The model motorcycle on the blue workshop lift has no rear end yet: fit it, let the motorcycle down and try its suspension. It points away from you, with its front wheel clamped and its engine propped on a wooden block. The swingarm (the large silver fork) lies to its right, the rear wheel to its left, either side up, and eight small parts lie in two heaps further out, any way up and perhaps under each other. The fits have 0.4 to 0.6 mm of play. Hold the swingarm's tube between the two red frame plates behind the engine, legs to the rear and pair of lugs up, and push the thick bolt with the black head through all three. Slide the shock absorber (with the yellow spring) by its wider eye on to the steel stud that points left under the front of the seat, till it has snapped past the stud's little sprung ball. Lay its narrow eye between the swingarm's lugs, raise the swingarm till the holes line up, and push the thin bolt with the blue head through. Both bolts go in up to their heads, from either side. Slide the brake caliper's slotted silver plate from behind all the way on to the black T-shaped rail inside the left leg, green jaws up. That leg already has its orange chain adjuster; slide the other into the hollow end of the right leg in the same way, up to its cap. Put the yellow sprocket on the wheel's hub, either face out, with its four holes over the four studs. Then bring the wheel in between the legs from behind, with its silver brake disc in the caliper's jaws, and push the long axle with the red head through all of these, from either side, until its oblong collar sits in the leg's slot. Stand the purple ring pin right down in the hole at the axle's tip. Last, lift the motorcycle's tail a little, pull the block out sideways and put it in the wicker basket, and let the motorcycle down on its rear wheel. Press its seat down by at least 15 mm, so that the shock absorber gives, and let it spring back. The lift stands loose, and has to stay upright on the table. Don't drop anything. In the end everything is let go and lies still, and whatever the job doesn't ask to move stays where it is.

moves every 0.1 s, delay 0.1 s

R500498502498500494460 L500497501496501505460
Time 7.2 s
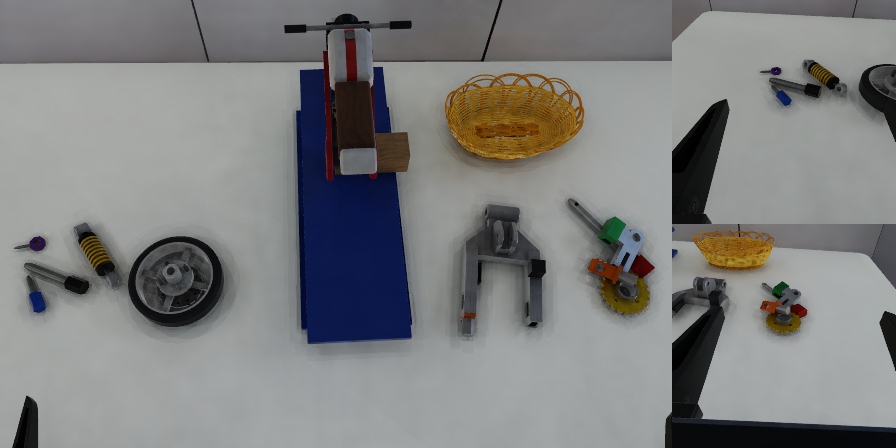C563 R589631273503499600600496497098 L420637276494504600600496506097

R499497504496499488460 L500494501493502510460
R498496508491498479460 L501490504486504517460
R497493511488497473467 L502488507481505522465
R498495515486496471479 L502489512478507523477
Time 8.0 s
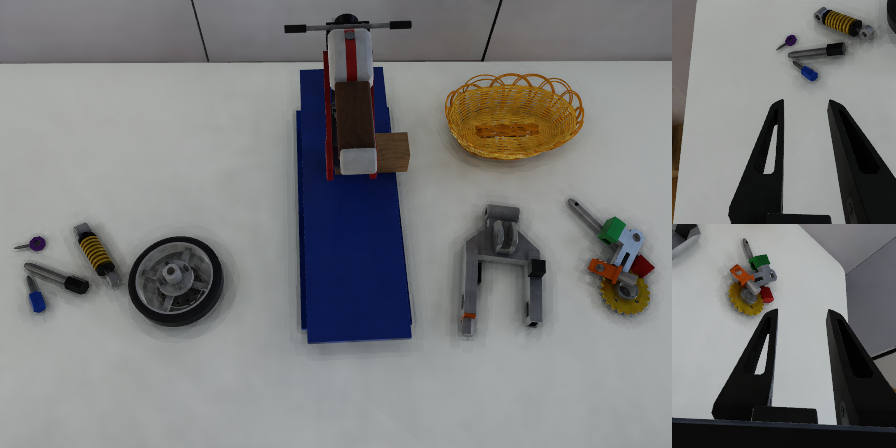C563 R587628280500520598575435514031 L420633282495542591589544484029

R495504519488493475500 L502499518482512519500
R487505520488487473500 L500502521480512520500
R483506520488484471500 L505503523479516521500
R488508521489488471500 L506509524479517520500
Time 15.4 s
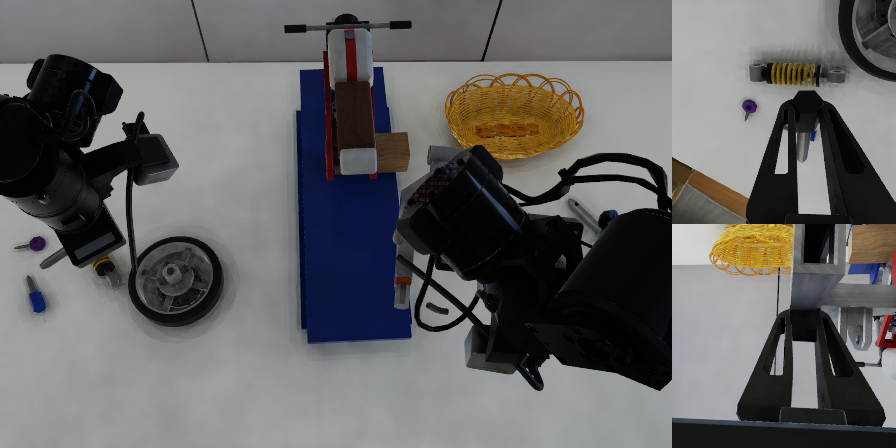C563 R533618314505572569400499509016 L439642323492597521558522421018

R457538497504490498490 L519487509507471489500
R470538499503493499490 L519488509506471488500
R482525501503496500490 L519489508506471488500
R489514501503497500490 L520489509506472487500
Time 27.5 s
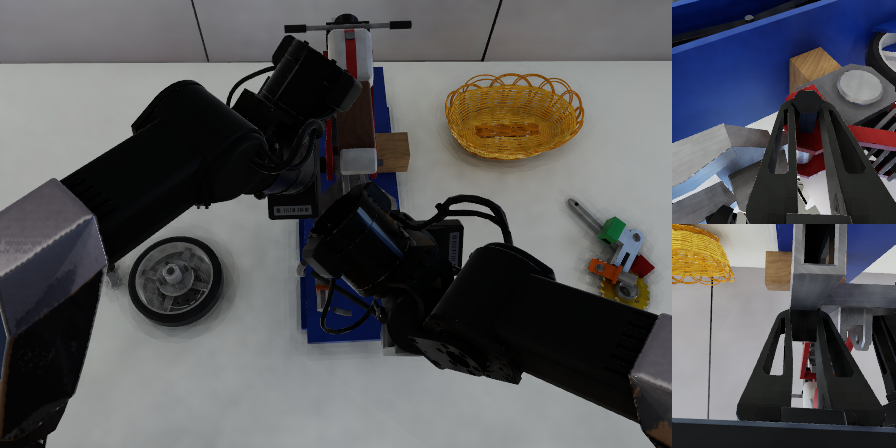C563 R516634322495567574400499494016 L496636339521584550496450586018

L502499500
L502499500
L502500500
L502500500
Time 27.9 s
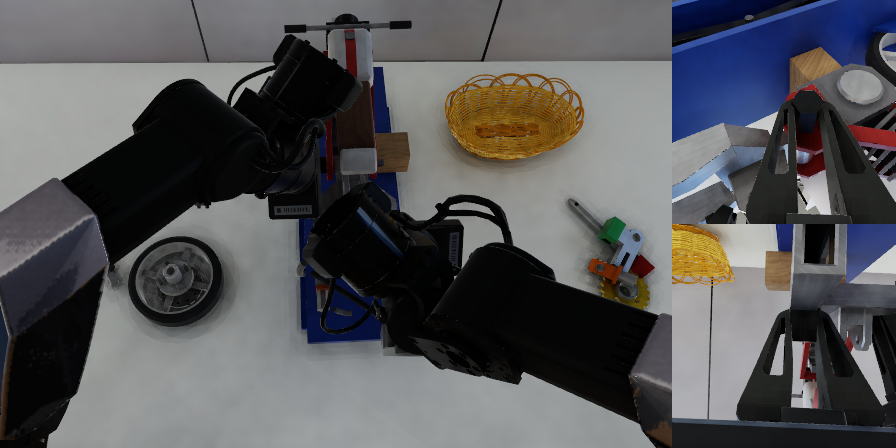C563 R516634322495567574400499494016 L496636339521584550496450587018

hold
hold
L502499500
L502499500
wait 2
L501500500500501499514
L502500500500501499514
L497501500500500501510
L495502500
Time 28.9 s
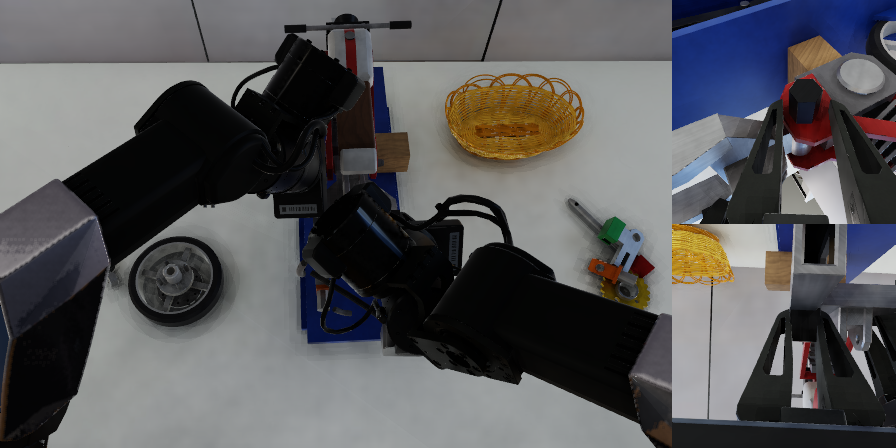C563 R516634322495567574400499494016 L498636339524583550496449586031

L496502500
L497501500
L498501499
L494491493500500501500
L490480488500501502500
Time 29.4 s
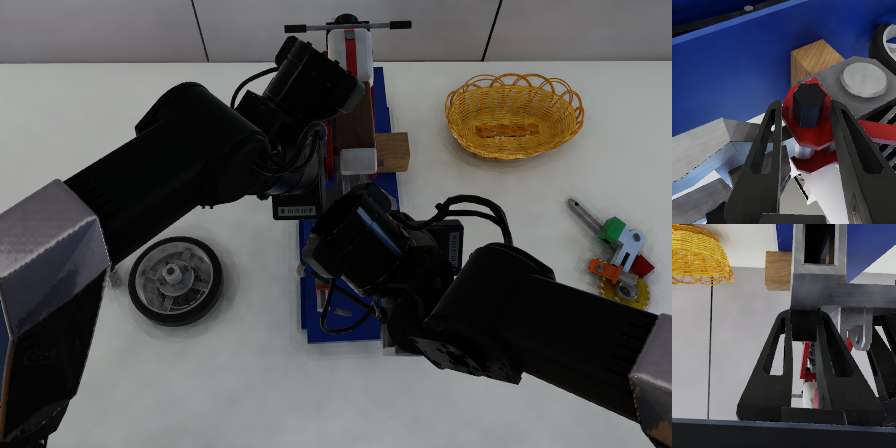C563 R516634322495567574400499494016 L497636339523584549497450587031

L478486489499506504500
L470497494499509506500
L470507497498506506500
L471510498497507506500
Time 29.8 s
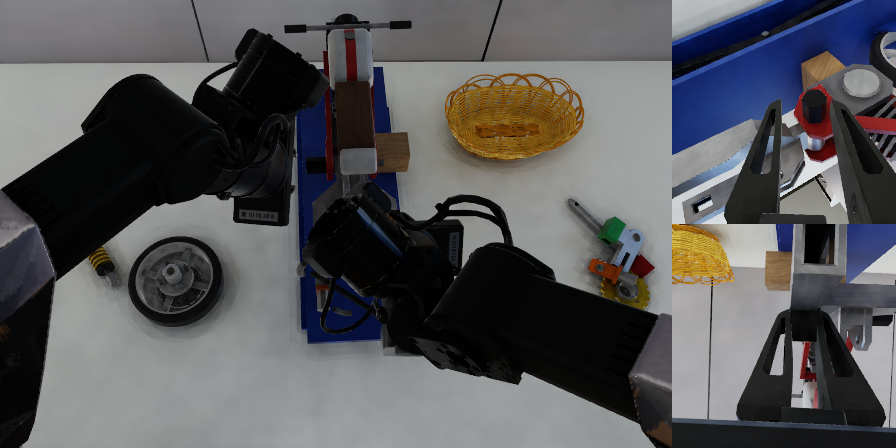C563 R516634322495567574400499494016 L488633335521586546508451587031

L469511497497510507500
L468510497497508506500
L467509497498508505500
L466511497498510504500
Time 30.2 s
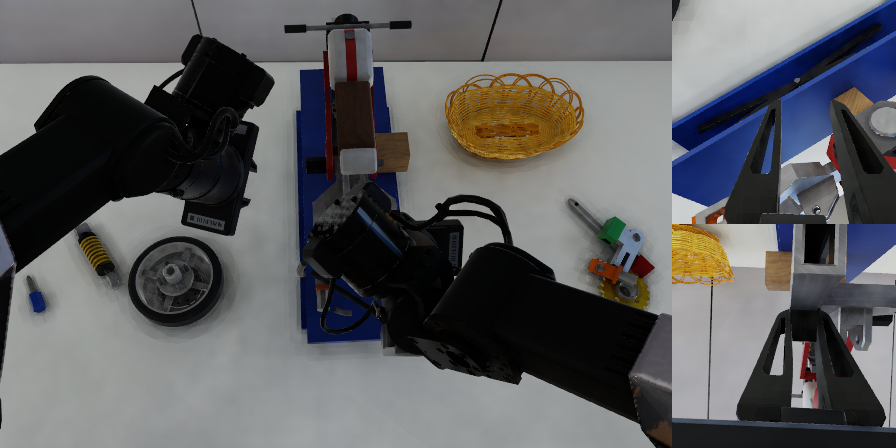C563 R516634322495567574400499494016 L477637333518590540525457587031

L465511497497510504500
L464511496497510504500
L464512496498510503500
L463512496498510502500
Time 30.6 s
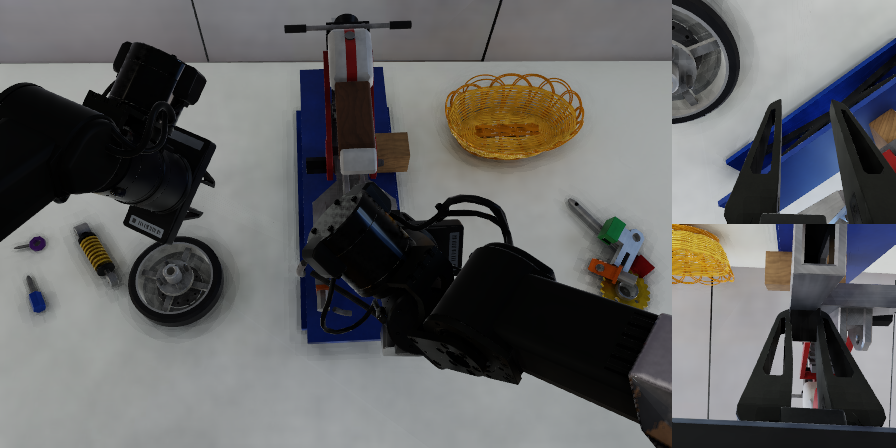C563 R516634322495567574400499494016 L464642331518593533543462582031

L463512497498510501500
L463512497499510501500
L462512497499509501500
L476507498499505500500
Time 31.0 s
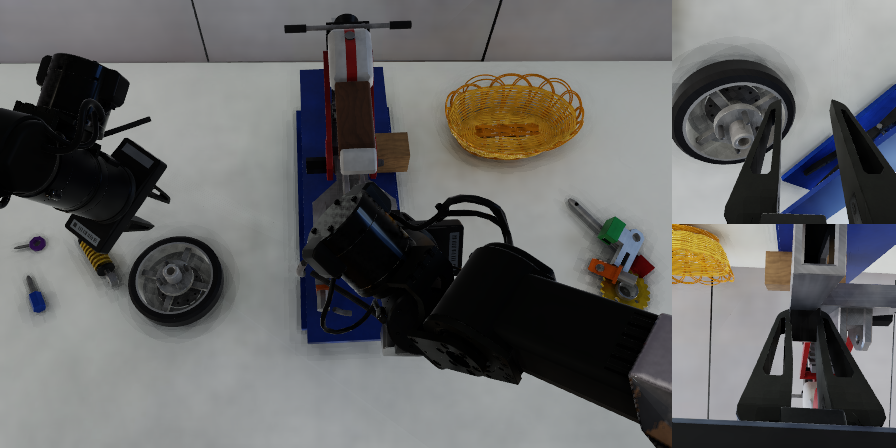C563 R516634322495567574400499494016 L450647329521594528558465574031

L476508499500505499500
L472510497501510499500
L464512496500508500500
L475507498500504499500
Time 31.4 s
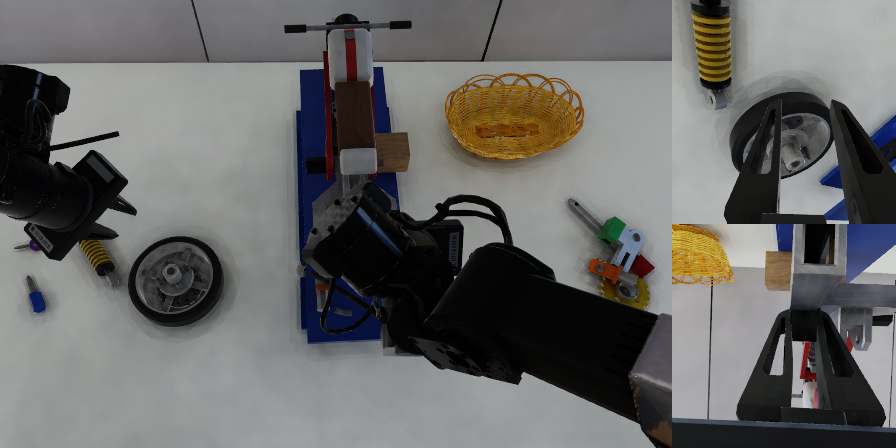C563 R516634322495567574400499494016 L439650328524594524567466566031

L481506499500503499500
L483507499501505499500
L482507499500504499500
L485506499500503499500
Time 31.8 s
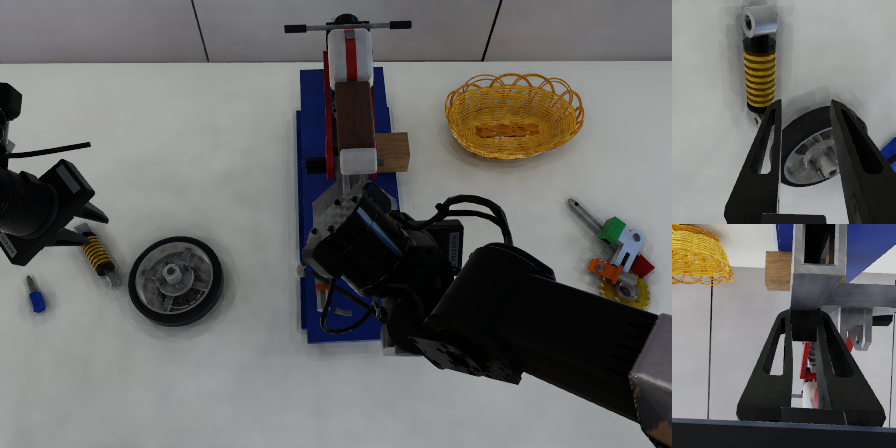C563 R516634322495567574400499494016 L432652327527593523571464560031

L488505499500502499500
L491504499500502499500
L492504500
L492504499500502499500
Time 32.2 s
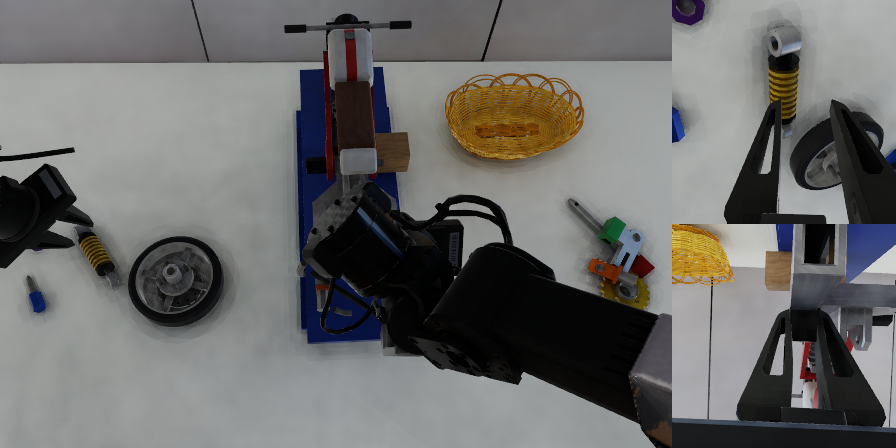C563 R516634322495567574400499494016 L427654327528593523574463557031

L492504499
L492504499500501499500
L496503499
L498502500
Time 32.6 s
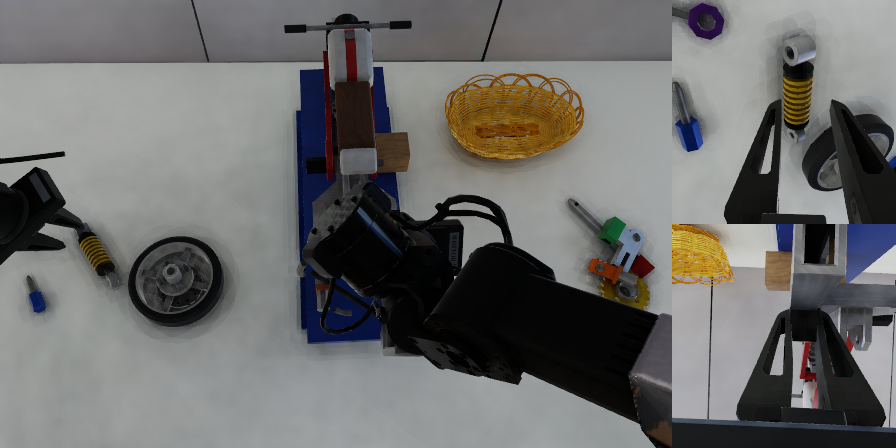C563 R516634322495567574400499494016 L424655327529593523575463555031

hold
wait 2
L503508502
L505513502
L504512501
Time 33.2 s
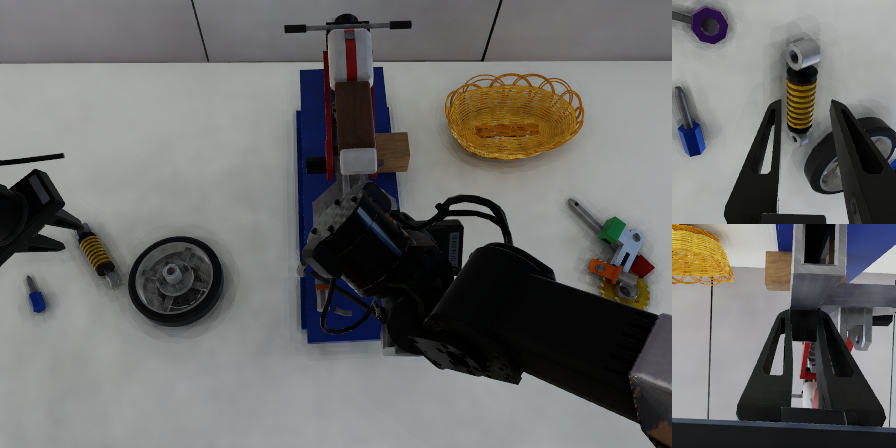C563 R516634322495567574400499494016 L424656327530593523575462555031

L504510502500500499500
L503509503
L503509502
L503508501
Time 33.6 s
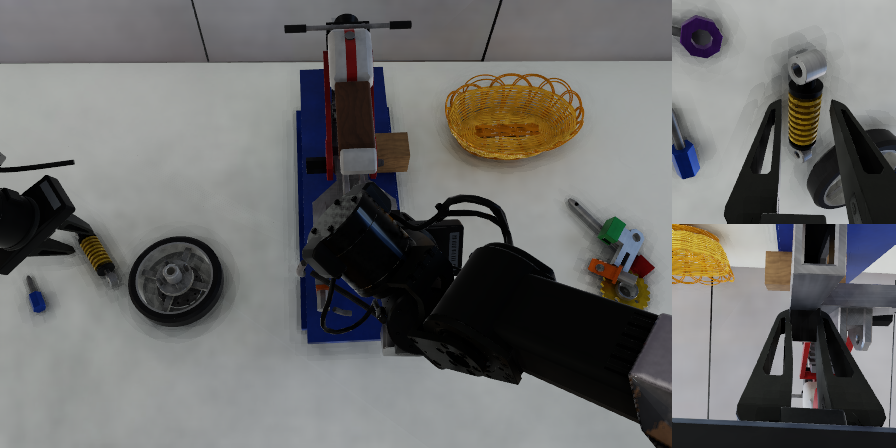C563 R516634322495567574400499494016 L425660327530592523575462555031

L503505501
L503505501
L503506502
L502506502
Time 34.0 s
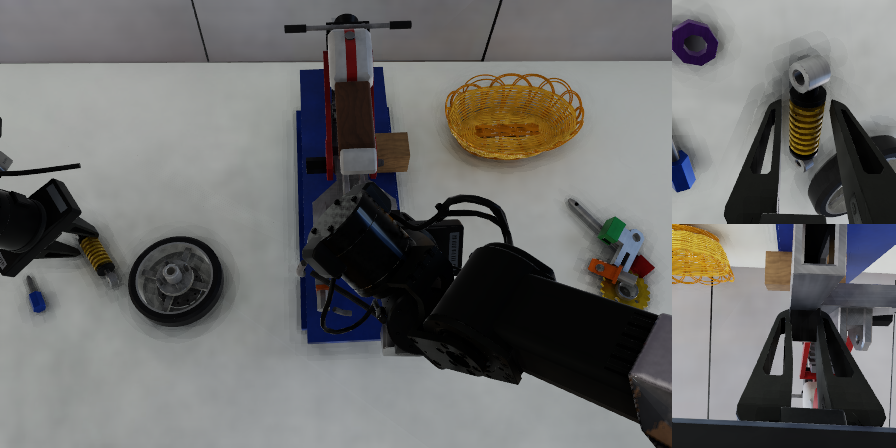C563 R516634322495567574400499494016 L426662328531592523574462555031

L502504501
L501502501
hold
hold
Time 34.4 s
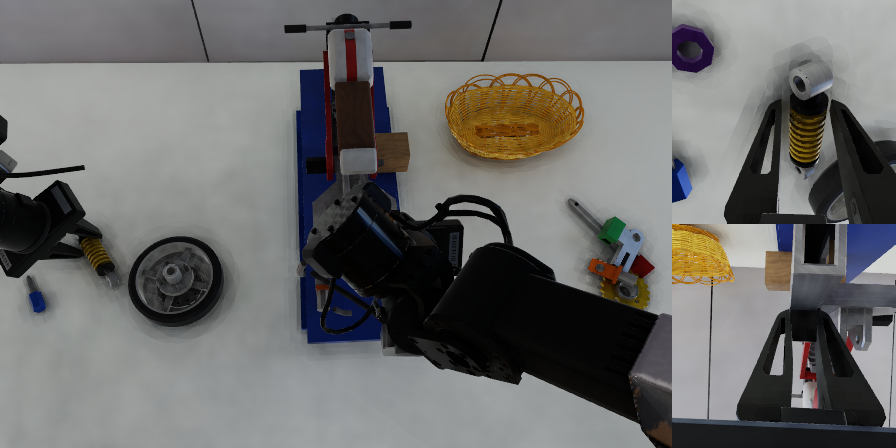C563 R516634322495567574400499494016 L427664328531592523574462555031

L501500501500499500468
L501500501500499500468
L500500500500500500479
L500500500500500500479
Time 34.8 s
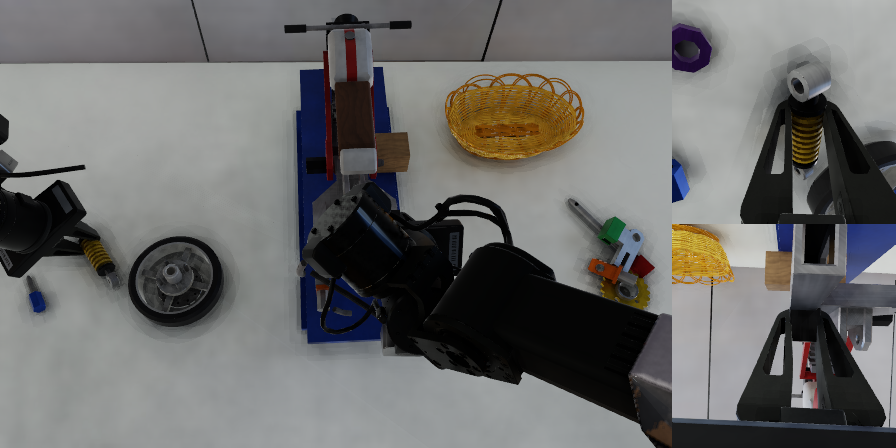C563 R516634322495567574400499494016 L427664328531592523574462555021

L500500500500500500479
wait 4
L500496500
L500491501
L500487500500504504490
L501486501500508509490
L504490501500516515490
L506495501499522520490
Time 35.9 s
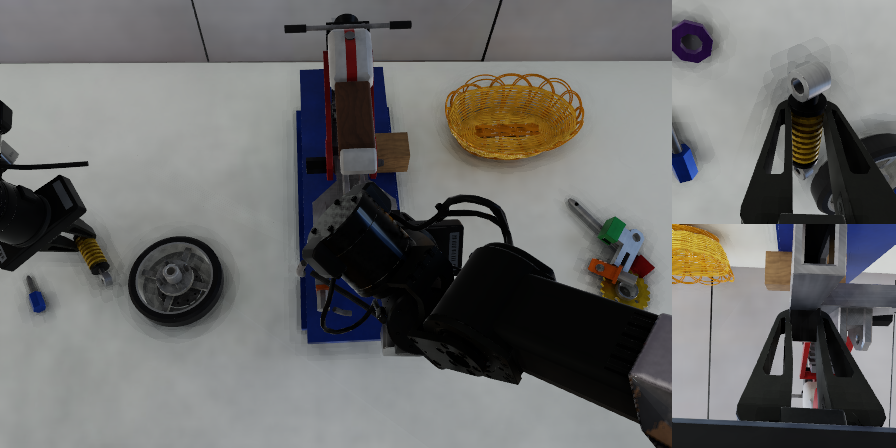C563 R516634322495567574400499494016 L426660328524595519581470550021

L508498501498523522490
L509500501497523522490
L508500501497524522490
L508500500497524522490
